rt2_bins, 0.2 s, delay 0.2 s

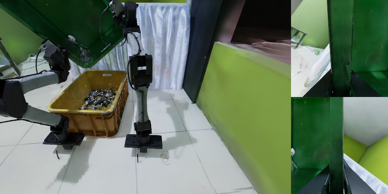R 431 -37 720, 63 65 42, 34 -72 60, 16. L 328 287 533, 80 47 38, 20 -80 57, 16. Camera -450 -256 732, 81 3 -58, 4 -100 0

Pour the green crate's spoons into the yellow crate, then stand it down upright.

0 127 130 129 130 121 128 255 133 132 131 131 122 128 255
